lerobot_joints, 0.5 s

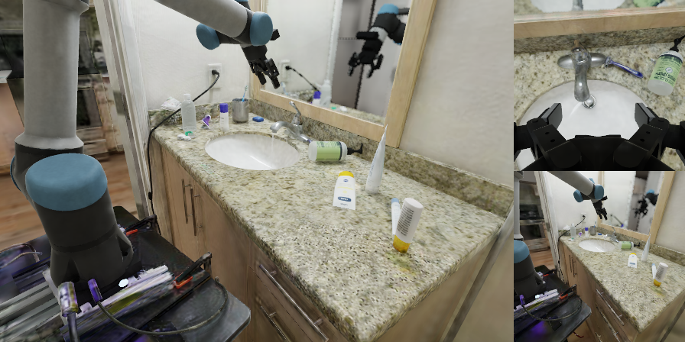R joints -180 -74 92 -135 -100 17, 688 96 241, 45 -17 -88, -34 -94 0, 84. Camera -109 -546 407, 67 59 -45, 66 -75 2
{"j1.pos": -179.8, "j2.pos": -74.5, "j3.pos": 92.1, "j4.pos": -135.1, "j5.pos": -99.5, "j6.pos": 17.5, "grip.pos": 99}

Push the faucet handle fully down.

{"j1.pos": -180.7, "j2.pos": -60.9, "j3.pos": 74.8, "j4.pos": -129.1, "j5.pos": -96.8, "j6.pos": 14.4, "grip.pos": 5}
